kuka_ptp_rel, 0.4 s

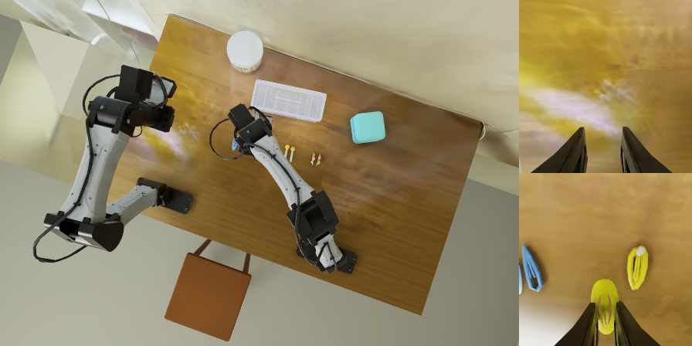R joints 53 130 107 -70 0 44, 258 44 47, -2 -2 -100, 16 -99 2, 15. L joints 6 72 67 -71 2 6, 247 320 175, 24 0 -97, 0 -100 0, 28. Camera 157 -3 942, 3 2 -100, 34 -94 -1

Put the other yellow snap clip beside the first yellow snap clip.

R: PTP_REL {A1 -0.47, A2 -0.02, A3 -1.93, A4 1.85, A5 -0.05, A6 -0.42}
R: GRIP(12.7)
L: GRIP(28.5)
